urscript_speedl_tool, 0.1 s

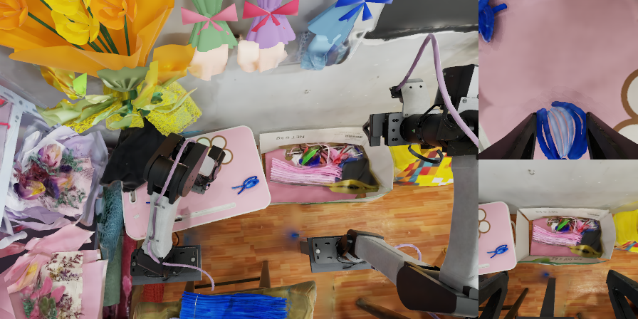R 339 537 244, -3 89 45, 100 0 8, 90. L -193 977 206, -43 90 5, 24 6 97, 43. Camera 1029, -1 96 29, 100 1 0

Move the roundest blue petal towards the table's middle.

speedl(in_tool([0.000, 0.000, 0.000, 0.00, 0.00, 0.00]), a=5) # right
rq_move(0) # right
speedl(in_tool([-0.026, -0.008, 0.052, 0.03, -0.03, 0.01]), a=5) # left
rq_move(147) # left
